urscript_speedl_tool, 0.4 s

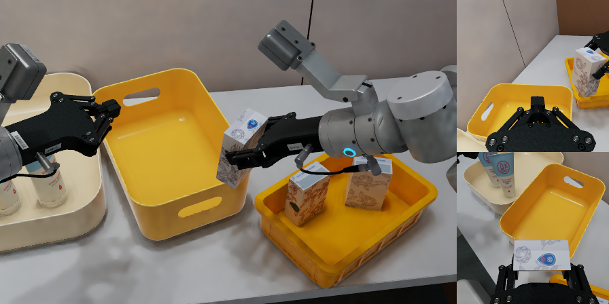R 27 526 527, -68 58 44, 55 1 84, 54. L -142 465 529, 71 17 68, 64 25 -73, 0. Camera 760, 0 72 70, 100 -1 0

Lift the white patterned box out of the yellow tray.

speedl(in_tool([0.094, -0.057, 0.088, 0.12, 0.04, -0.11]), a=5) # right
rq_move(207) # right
speedl(in_tool([0.062, 0.081, 0.116, -0.54, -0.10, 0.02]), a=5) # left
rq_move(255) # left
